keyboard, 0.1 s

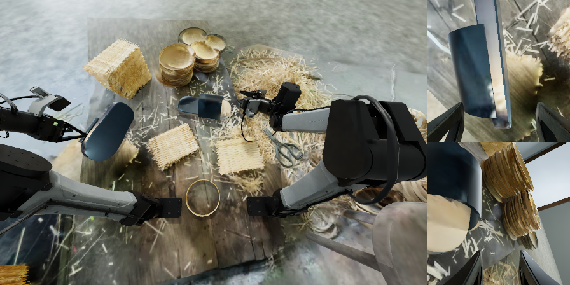R 126 437 388, -76 23 61, 13 -87 48, 34. L -479 390 192, 22 95 22, 92 -13 -37, 68. Camera 631, 1 93 36, 100 -1 0

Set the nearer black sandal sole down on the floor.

R> d8 r9 s4 e2 L> d8 r1 w13 k2 j1
